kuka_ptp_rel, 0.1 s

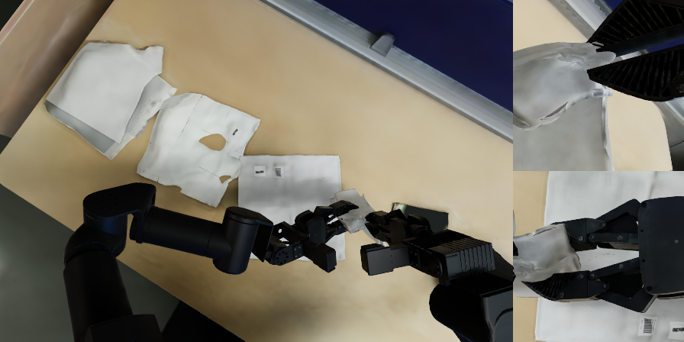R joints -59 -43 62 -120 16 29 87, 420 -39 237, 6 28 -96, 75 62 23, 9. L joints -35 50 -76 -126 26 29 26, 423 -14 152, 72 -58 -38, -69 -56 -46, 27. Camera 296 193 1015, 11 6 -99, 52 -86 0

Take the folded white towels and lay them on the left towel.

R: PTP_REL {A1 -0.42, A2 -0.49, A3 -0.64, A4 0.89, A5 -0.73, A6 -1.20, A7 0.23}
R: GRIP(48.5)
L: GRIP(0.0)
